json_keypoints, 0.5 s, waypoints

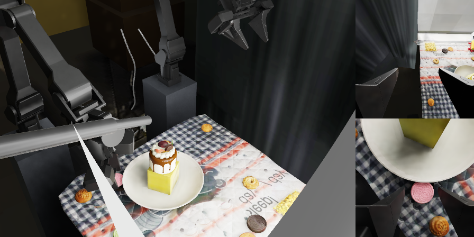R 306 -159 28, 18 23 -96, 80 -60 0, 57. L 355 243 277, 74 -2 -67, -1 -100 2, 70. Camera 847 -410 637, -62 51 -60, 64 77 0
{"right": {"points": [284.7, -186.8, 142.2, 275.8, -135.7, 27.4, 337.0, -182.0, 27.7]}, "left": {"points": [266.3, 245.5, 357.7, 355.0, 197.8, 278.3, 356.0, 287.8, 276.4]}}

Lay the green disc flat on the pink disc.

{"right": {"points": [285.0, -187.2, 156.9, 276.2, -136.1, 42.2, 337.2, -181.9, 42.5]}, "left": {"points": [266.5, 245.5, 357.5, 355.1, 197.5, 278.2, 356.2, 287.9, 276.3]}}
